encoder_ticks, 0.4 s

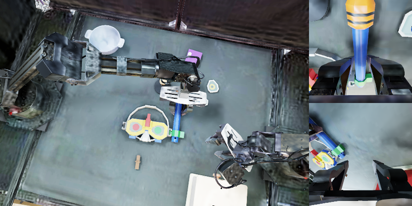R joints 3 -23 63 12 17 -64, -29 -192 78, -10 53 -84, -56 -73 -39, 47. L joints 16 47 -31 -16 77 -76, 75 -65 21, -27 -2 -96, 7 -100 0, 21. Camera -101 -10 727, 26 5 -96, 21 -98 1
2080,1781,2763,2188,2244,1315,47,2229,2588,1690,1863,2926,1182,21

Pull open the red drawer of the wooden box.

1973,1790,2719,2497,2498,720,48,2214,2581,1703,1862,2914,1169,0
